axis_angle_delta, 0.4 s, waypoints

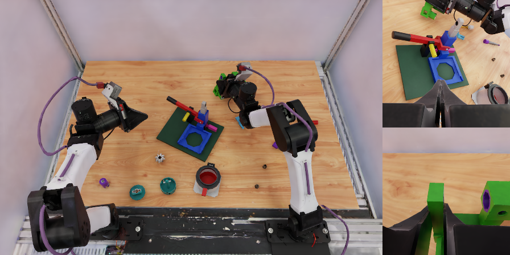R 571 -74 94, 90 42 -7, 38 -87 -33, 14. L 324 199 214, 61 -77 -17, -67 -62 41, 0. Camera -172 22 954, 52 2 -86, 1 -100 -2

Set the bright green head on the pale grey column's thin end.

right position: -4.9 -0.5 8.3; rotation: -0.81 -0.55 0.21 40.9; gripper: 0.0
left position: 0.0 0.0 -0.1; rotation: 0.97 -0.14 -0.19 0.3
